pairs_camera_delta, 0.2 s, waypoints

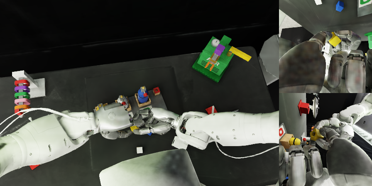R -17 121 874, -89 45 0, 25 50 -83, 19, tips -49 -81 197, -47 -108 197, -27 -76 100, -7 -79 93, 14 -82 85. L -18 122 874, 47 28 84, 70 -70 -15, 18, tips -44 82 193, -44 110 194, -26 77 98, -6 78 94, 16 80 88. Camera 1028, 0 -33 -94

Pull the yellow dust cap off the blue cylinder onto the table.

R: position x=+0 y=+0 z=+0 rotation rx=+0.0 ry=+0.1 rz=+0.0 grip=-19 thumb thumb_x=+0 thumb_y=+0 thumb_z=+0 index index_x=+0 index_y=+0 index_z=+0 little little_x=+0 little_y=+0 little_z=+0 | L: rotation rx=+0.1 ry=+0.1 rz=+0.0 grip=+20 thumb thumb_x=+0 thumb_y=+0 thumb_z=+0 index index_x=+0 index_y=+0 index_z=+0 middle middle_x=+0 middle_y=+0 middle_z=+0
